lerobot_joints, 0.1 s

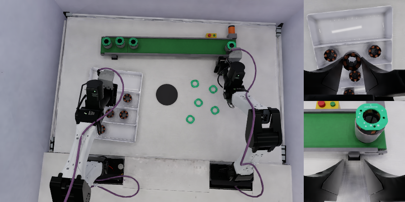R joints 6 124 64 32 3 2, 541 -258 20, 89 3 -46, 4 -100 0, 46. L joints -4 77 49 -23 4 5, 331 279 111, 63 -10 -77, -16 -99 0, 43. Camera 159 77 1064, 15 1 -99, 5 -100 0
{"right_j1.pos": 5.8, "right_j2.pos": 124.4, "right_j3.pos": 64.4, "right_j4.pos": 32.1, "right_j5.pos": 3.1, "right_j6.pos": 1.6, "right_grip.pos": 50, "left_j1.pos": -3.5, "left_j2.pos": 77.1, "left_j3.pos": 49.4, "left_j4.pos": -23.4, "left_j5.pos": 4.2, "left_j6.pos": 4.8, "left_grip.pos": 46}

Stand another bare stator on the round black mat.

{"right_j1.pos": 5.6, "right_j2.pos": 126.9, "right_j3.pos": 68.1, "right_j4.pos": 30.3, "right_j5.pos": 2.9, "right_j6.pos": 1.7, "right_grip.pos": 50, "left_j1.pos": -3.5, "left_j2.pos": 77.1, "left_j3.pos": 49.4, "left_j4.pos": -23.4, "left_j5.pos": 4.2, "left_j6.pos": 4.8, "left_grip.pos": 0}
